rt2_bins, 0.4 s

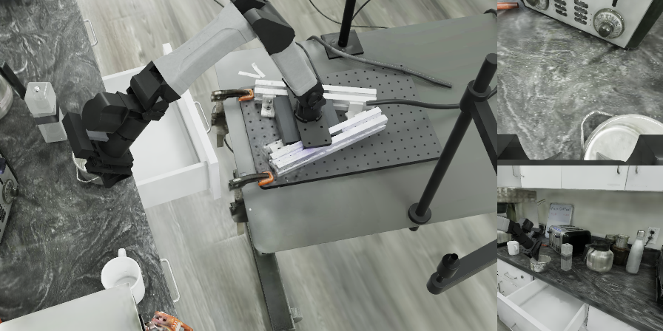R 477 152 240, 65 13 -75, 23 -97 3, 38. Camera 321 874 1334, -11 -53 -84, -98 19 0

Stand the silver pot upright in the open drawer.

0 128 129 128 128 128 128 255
